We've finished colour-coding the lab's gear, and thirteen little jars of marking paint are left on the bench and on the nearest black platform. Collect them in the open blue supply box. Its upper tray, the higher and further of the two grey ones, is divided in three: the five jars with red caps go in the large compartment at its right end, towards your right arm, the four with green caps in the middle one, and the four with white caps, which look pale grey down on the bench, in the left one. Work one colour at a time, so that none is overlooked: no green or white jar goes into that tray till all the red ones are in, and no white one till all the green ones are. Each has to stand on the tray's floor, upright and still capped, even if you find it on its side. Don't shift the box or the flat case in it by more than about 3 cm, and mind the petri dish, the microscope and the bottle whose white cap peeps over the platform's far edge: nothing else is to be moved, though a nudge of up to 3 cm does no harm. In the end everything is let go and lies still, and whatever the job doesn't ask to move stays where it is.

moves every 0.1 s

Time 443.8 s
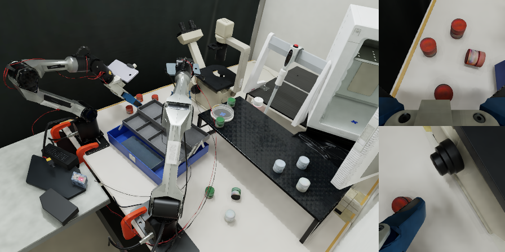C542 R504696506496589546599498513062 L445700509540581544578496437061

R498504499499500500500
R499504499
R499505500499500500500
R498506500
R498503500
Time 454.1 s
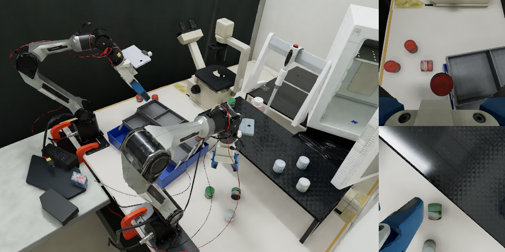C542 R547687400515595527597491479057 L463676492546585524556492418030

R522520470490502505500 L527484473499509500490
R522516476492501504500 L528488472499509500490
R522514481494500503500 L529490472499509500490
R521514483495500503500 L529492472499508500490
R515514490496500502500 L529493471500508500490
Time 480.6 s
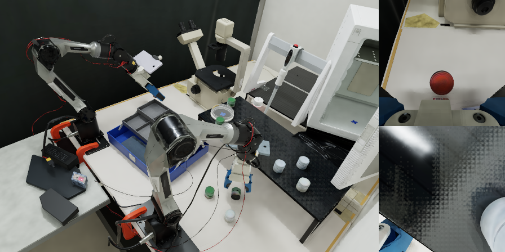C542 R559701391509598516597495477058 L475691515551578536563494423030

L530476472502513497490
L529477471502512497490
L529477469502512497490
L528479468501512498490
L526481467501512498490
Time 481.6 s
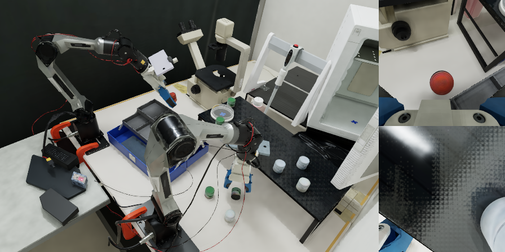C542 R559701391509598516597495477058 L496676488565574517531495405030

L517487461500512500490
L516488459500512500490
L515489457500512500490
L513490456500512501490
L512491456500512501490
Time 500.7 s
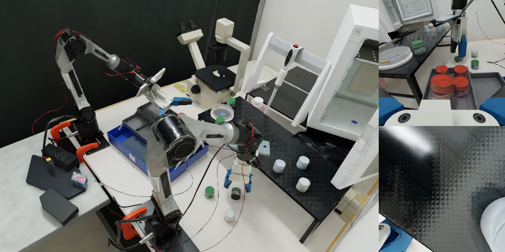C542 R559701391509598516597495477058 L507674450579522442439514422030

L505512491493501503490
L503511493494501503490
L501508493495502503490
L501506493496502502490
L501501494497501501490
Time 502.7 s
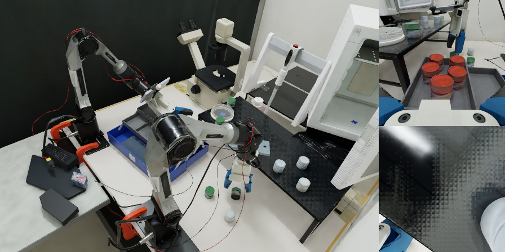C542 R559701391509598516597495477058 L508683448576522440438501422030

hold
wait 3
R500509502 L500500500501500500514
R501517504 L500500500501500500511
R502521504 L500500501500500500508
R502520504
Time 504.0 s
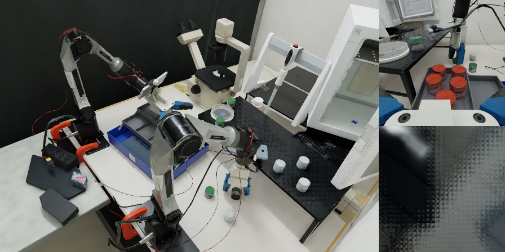C542 R559708392509598516597495478058 L508675450579519442440506420040

L497476537496489500500
L497481543495488501500
L497484544494487502500
R499501500500500501460 L496486544494487502500
R499500500500500501460 L496487545494487502500
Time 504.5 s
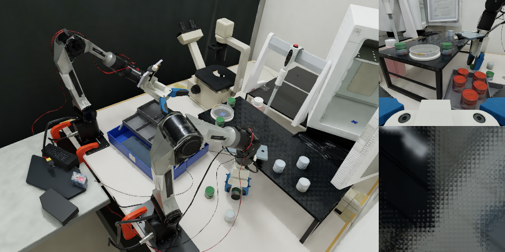C542 R559708392509598516597495478036 L507669467588516456456498410040

R500500500500500500460 L495488545495487502500
R500499500500500500472 L495489545495487502500
R500490502502500498472 L494489546494487502506
R501481504504500495472 L493489546494487502506
R501474505505500493490 L493489545494487501500
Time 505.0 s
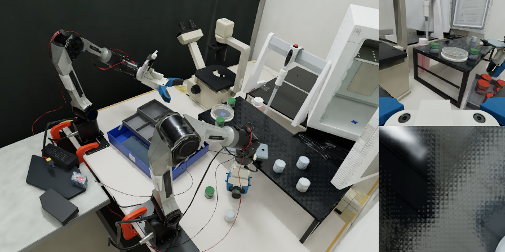C542 R560707392510598517597493478029 L505666483594515471472489405045

R489471510507500494490 L493489545494488501505
R477471515509499496490 L492490546494488501505
R469472517509499497490 L492490546494488501500
R468473521511498498490 L491492545493488502505
R469473523512498497490 L491493545492488502505
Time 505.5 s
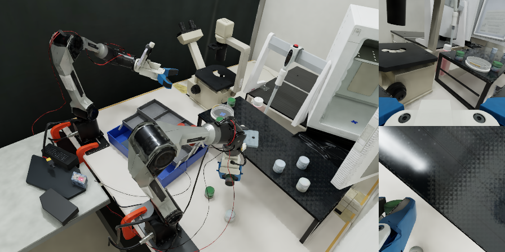C542 R551695399518594530597488479029 L502661503598514487491479403053

R470474526512498497490 L491494546492487502500
R471473527513498497490 L491496548492487502506
R473473528514498497490 L490497550492487502505
R475472529514497497490 L490497550492487502500
R476471530515497497490 L490498547493487502500
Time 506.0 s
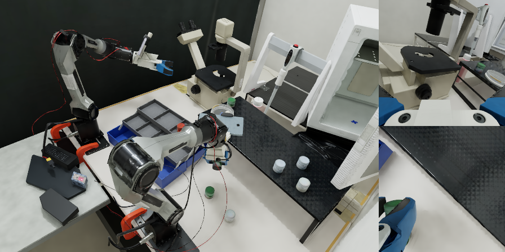C542 R540686410519587545598488482029 L498658520599514502506469405059

R477470531516497497490 L491499543493488502500
R477470531517497497490 L491499541494489502500
R477470531517497497490 L492499535495491501500
R476469532518496498490 L493500530496492501500
R477469531518496498490 L494501525496493501500
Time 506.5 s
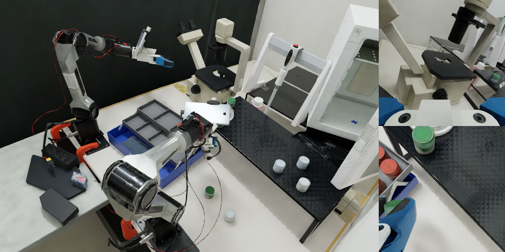C542 R529676422518576563598488487029 L496657531598515511516463409059

R477472532518495498490 L495501522497494501500
R475474534519495499490 L495500521497494501500
R475475534518495499490 L495500519497495501500
R474477535519495500490 L495500518498495501500
R474480535519494500490 L495501517498495501500
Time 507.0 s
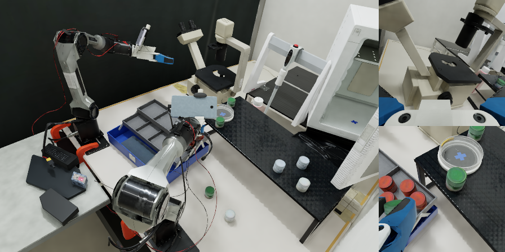C542 R517670434511561579599490493029 L495656536598515515520460410059

R474482535519494500490 L496502517498495501500
R473486535519494501490 L496502515498496501500
R472489536518494502490 L497501513499496501500
R472490535518494502490 L497501511499497501500
R472490535518494503490 L497501510499497501500
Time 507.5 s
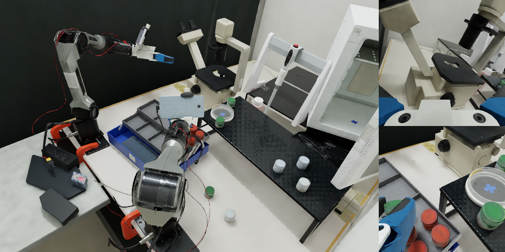C542 R505670448502543590600492501029 L494656537597515516521459411059

R471490535518493503490 L497500509
R469490533518492503490 L497501509
R467491532519491502490 L498501507
R466491532519491503490 L498502505
R467491531519491503490 L499501502
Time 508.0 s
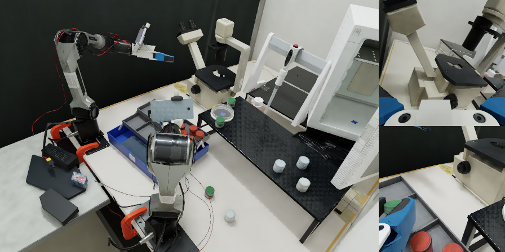C542 R492673460491525596599494511029 L494656540597516519524459412059

R472497525515493503490
R478502519511494502490
R484502513508496502490
R490504507504498501490
R494503504502499501490
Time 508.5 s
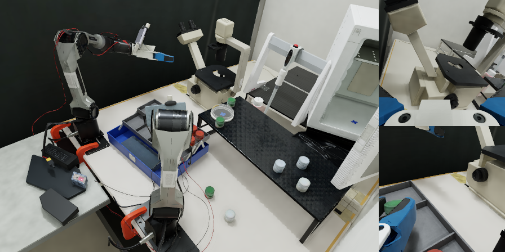C542 R485678466484518597598495518029 L494656540597516519524459412059

R498503503501499501490
R500499503
R500498502502500501490
R501497502502500501490
R501497502501501501490
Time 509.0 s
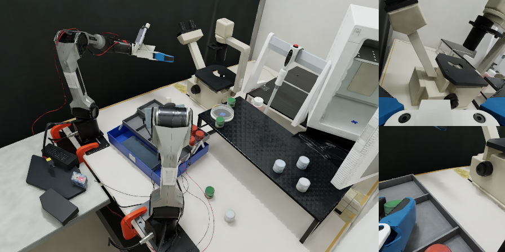C542 R484682466483520596598496519029 L494656540597516519524459412059

R501499502
R501501502500500500490
R502501502
R501499502
R501499502
R501499502
R501499502
R501499502
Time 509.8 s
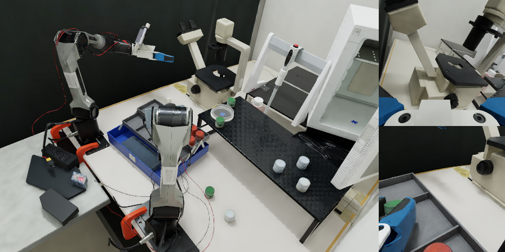C542 R484683466483521596598496519029 L494656540597516519524459412059

R501499502
hold
hold
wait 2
R501499500500501500514
R501499500500501500511
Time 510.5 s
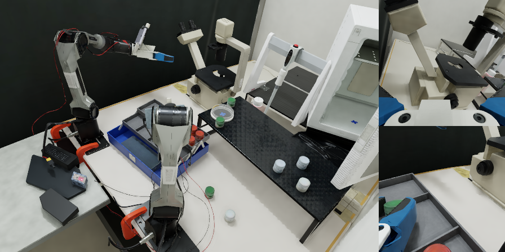C542 R484683467482521596598496519034 L494656540597516519524459412059

R500499500500500500508
hold
R499498500
R500498500
R500489501503500500500
R501481501505500501500
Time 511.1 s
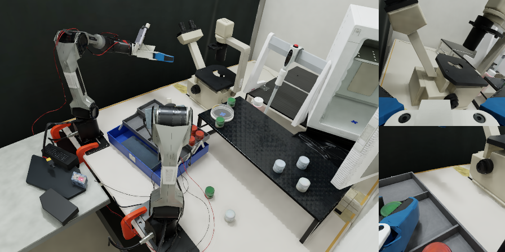C542 R484683467483521596598496519039 L494656540597516519524459412059

R505472496505502501500
R510466492504503501500
R518473482499506502500
R525485473494507503500
R529496467490509503500
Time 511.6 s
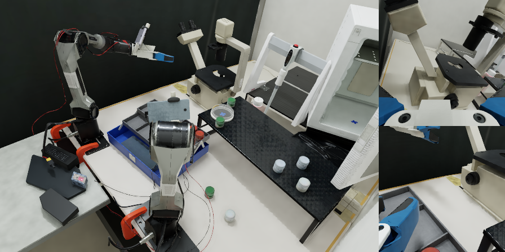C542 R490671462488519598599497513039 L494656540597516519524459412059

R530502465488509503500
R529504464488509503500
R529505464488510503500
R528506463488510504500
R528507463488510503500
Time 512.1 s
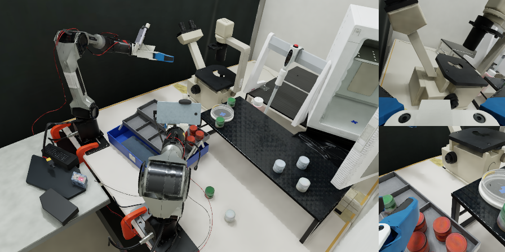C542 R501670449499531595600501501039 L494656540597516519524459412059

R527506463489510503500
R526504464490509502500
R526502465490510502505
R525502465490510502505
R524505464490511503506
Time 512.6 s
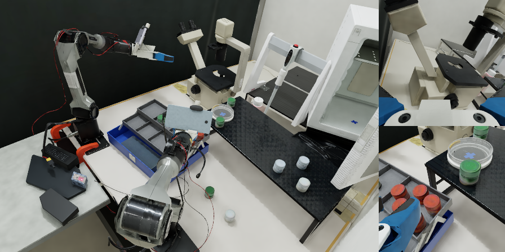C542 R513673433512547587599504484044 L494656540597516519524459412059

R524507463490511502500
R524510464489511502505
R524512465489511502500
R523514466489511501500
R522515467489511501500
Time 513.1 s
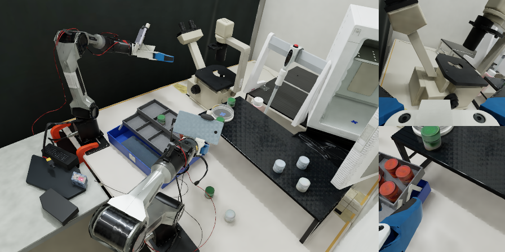C542 R523678418524561576594503467050 L494656540597516519524459412059

R523516467489511502506
R524516466489512501506
R523517466489511501505
R521517468490511502500
R523517467489510500500
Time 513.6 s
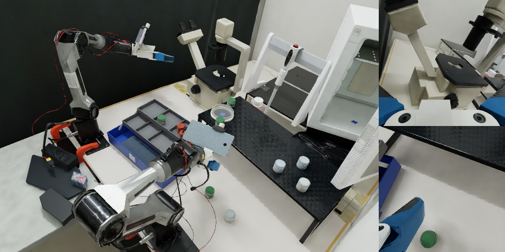C542 R533685405535572560587499451057 L494656540597516519524459412059

R521517468490510501500
R517519469490510502500
R514521472490508502500
R507516481493505502500
R503519484493503503500
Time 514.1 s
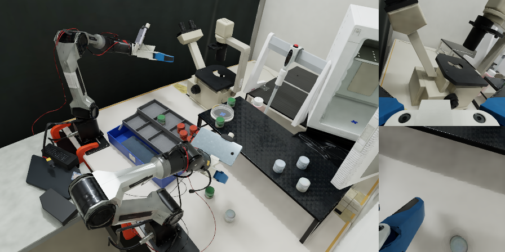C542 R540690395540577549581494442057 L494656540597516519524459412059

R499522486493502505500
R497519489494501505500
R496518492495500505500
R495517493495500505500
R495515494496500505500
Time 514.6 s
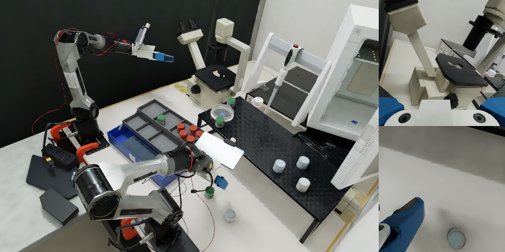C542 R540695393537582543581495441057 L494656540597516519524459412059

R494514495496500505500
R494514495496500505500
R494514495496500505500
R494513496496500504500
R494513495496500504500
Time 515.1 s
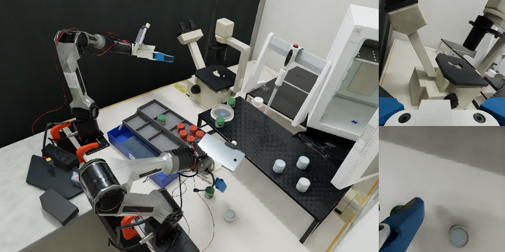C542 R539698392533585541580497440057 L494656540597516519524459412059

R494513495496500504500
R495510495497499503500
R495508496498499502500
R496507497
R496507497
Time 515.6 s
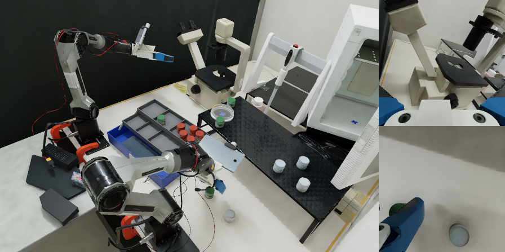C542 R538699392532586539581497441057 L494656540597516519524459412059

R496506497
R496506497
R497505498
R498503498
hold
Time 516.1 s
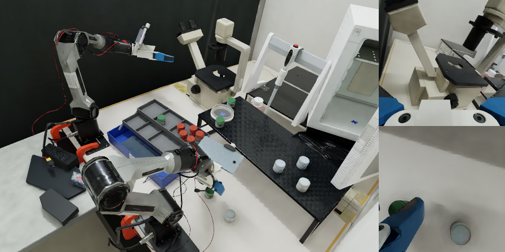C542 R537701391531587538581497441057 L494656540597516519524459412059

hold
hold
hold
R497507498498501503500
R494514496495500506500
R493516495495500507500
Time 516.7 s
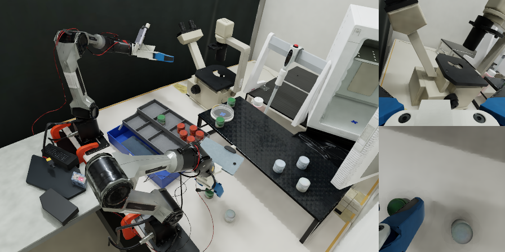C542 R536703390527589536581499441057 L494656540597516519524459412059

R494513495496500506500
R496507497497499503460
R498503499498500502460
R499501499499500501460
R499500500500500500472
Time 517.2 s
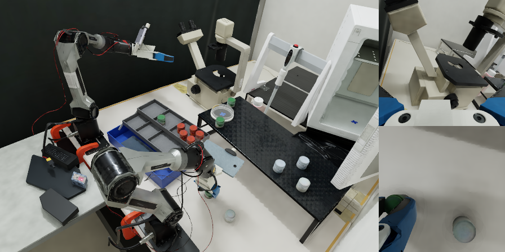C542 R535706389524591533580501441029 L494656540597516519524459412059

R499500500499499500472
R499500499499499500472
R502493502502500497490
R506486504504500494490
R505476511505497494490
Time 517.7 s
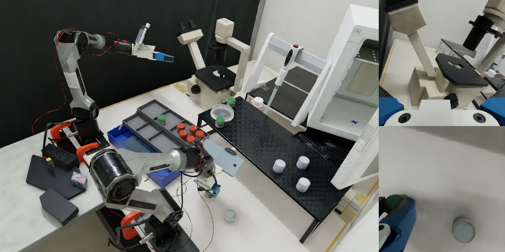C542 R536704390526590535581500441029 L494656540597516519524459412059

R503468517505495494490
R498463524505491496490
R495460528505489496490
R491461529505488497490
R487463530505487497490
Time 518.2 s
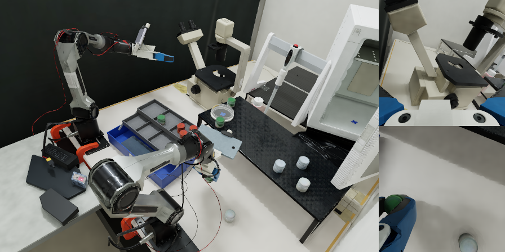C542 R533692399523588542588499453029 L494656540597516519524459412059

R485464530505487498490
R484465530505487498490
R484466529504487499490
R482467530504487499490
R480468530503487499490
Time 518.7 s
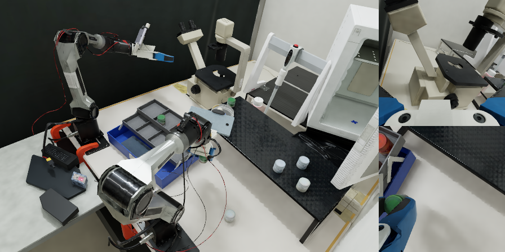C542 R526679411516585550596499471029 L494656540597516519524459412059

R479469531503486499490
R479471531503487499490
R480473531503487499490
R478478532502487499490
R477481534502486499490
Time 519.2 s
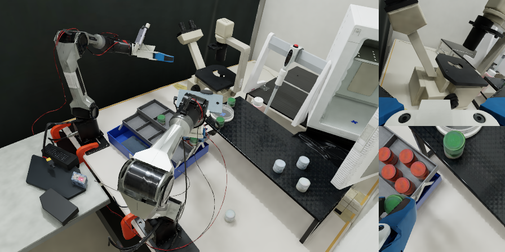C542 R517671424505584554600500491029 L494656540597516519524459412059

R476485535501486498490
R477489536500487498490
R476491536500487498490
R476492536500488498490
R476494536501488497490
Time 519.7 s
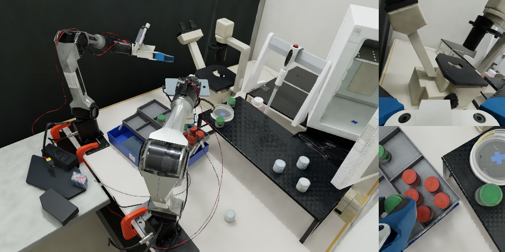C542 R506670437496586551599498511029 L494656540597516519524459412059

R476495536501488497490
R476497537501489497490
R476498539501489497490
R477500538501490497490
R479502535502491497490
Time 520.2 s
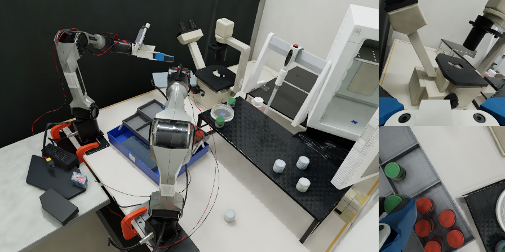C542 R496674450491588546597497526029 L494656540597516519524459412059

R487499525503493497490
R493504517501496498490
R497508512500498498490
R499505510
R500504508500499499490
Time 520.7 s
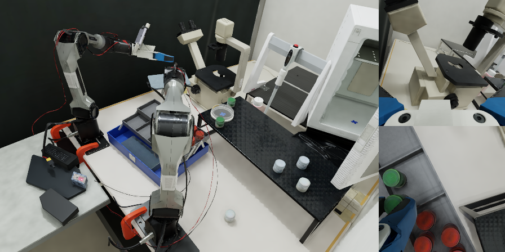C542 R493679454490590542595496531029 L494656540597516519524459412059

R500504507500499500490
R500502506
R500501506501500500490
R500500506501500500490
R500499506
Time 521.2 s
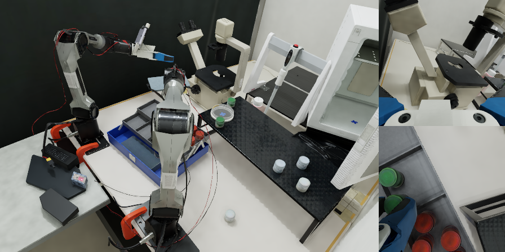C542 R493682454490591540595496531029 L494656540597516519524459412059

R500501505500499500490
R500502504
R500501504500500500490
R500500504
R500499504500500500490
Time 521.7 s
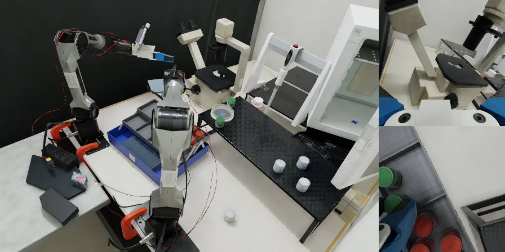C542 R492685455490592537595497532029 L494656540597516519524459412059

R500498504
R500498503
R500498502
R500498502
R500498502
R500498502
R500498502
R500498502
R500498502
R500498502
hold
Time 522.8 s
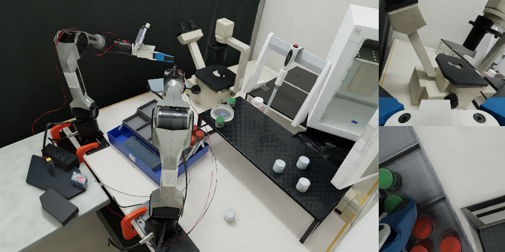C542 R492685455490592537595497532029 L494656540597516519524459412059

hold
hold
R501499500501500500514
R500499500501500500511
R500499500500500500508
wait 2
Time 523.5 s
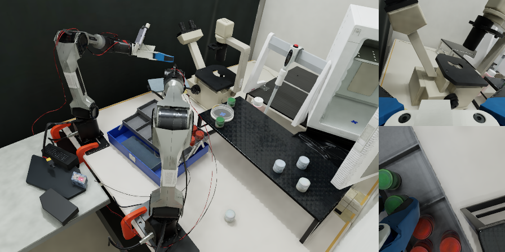C542 R492685456490592537595497532039 L494656540597516519524459412059

hold
R500492500502500500500
R500484501505500500500
R505472499506501500500
R509464498507503500500
R518465495505506500500
R527467492504509501500
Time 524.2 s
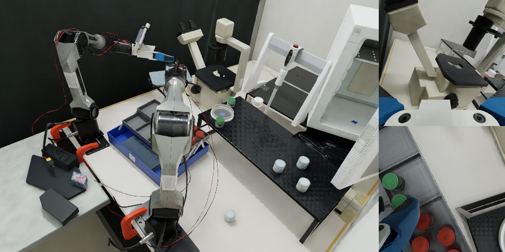C542 R495675455491589544596495529039 L494656540597516519524459412059

R534472489502512501500
R537475488502513501500
R537477487502514501500
R537478487502514501500
R538479487502514501508
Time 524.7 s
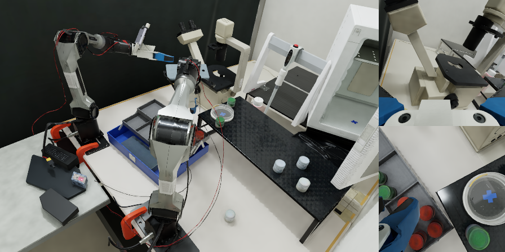C542 R510665451498588548599496511041 L494656540597516519524459412059

R539480487502514501508
R540481486501514501508
R539482486502515501505
R539483486502515501507
R539485486502515501505
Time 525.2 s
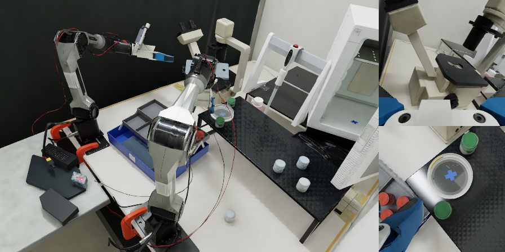C542 R524659447507587549600496493054 L494656540597516519524459412059

R539487486502515501506
R537490487502514501505
R525493491501510501500
R521496493501508501500
R520499494501507501500
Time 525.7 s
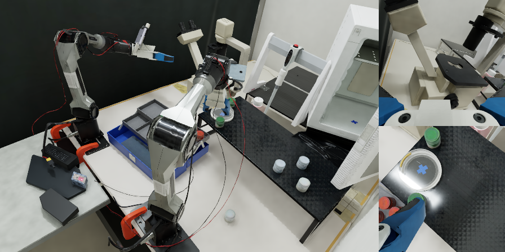C542 R539656443515586549597497476060 L494656540597516519524459412059

R516501495500506501500
R511506499499504501500
R506511502498502502500
R504510502498502502500
R504510502
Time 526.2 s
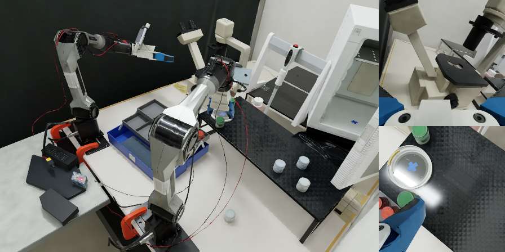C542 R542658442516587546596498473060 L494656540597516519524459412059

R503510503498501502500
R503508502
R502509502
R502508502499501501500
R502508502499501501500
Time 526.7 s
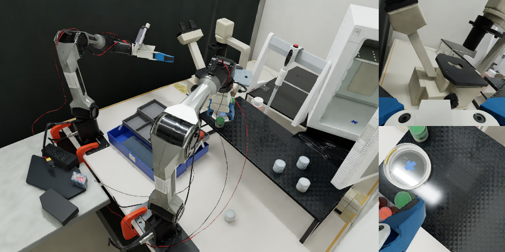C542 R542660442515588545596498472060 L494656540597516519524459412059

R501510502498501502500
R501510502
R501509502
R501506501
R501505501
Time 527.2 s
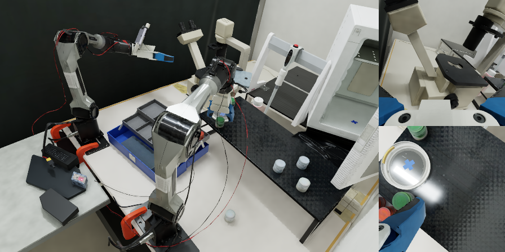C542 R543662443514589543596498472060 L494656540597516519524459412059

R501505501
R501505501
R501505501
R501504500
R500503500
hold
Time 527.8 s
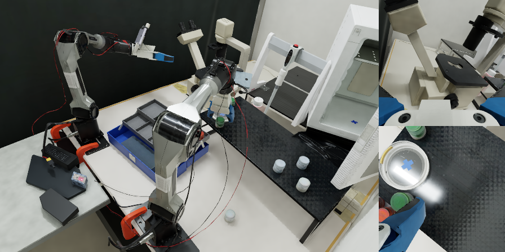C542 R543663443514589543596499472060 L494656540597516519524459412059

hold
hold
hold
R500508501498500501500
R501515501496500502500
R501516502495500502500
